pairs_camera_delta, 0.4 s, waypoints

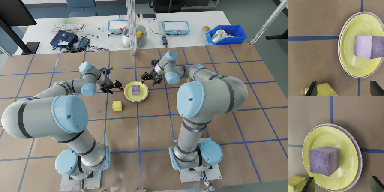R 25 -92 1111, -46 48 75, 88 19 43, 87. L -195 -34 1086, 47 42 78, 88 -29 -37, 84. Camera 1038, 0 -50 -87

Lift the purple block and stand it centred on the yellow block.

R: position x=-79 y=-1 z=-9 rotation rx=+1.9 ry=+23.9 rz=-11.6 grip=+1 | L: position x=-4 y=+64 z=-38 rotation rx=-1.4 ry=-23.3 rz=+13.1 grip=+4
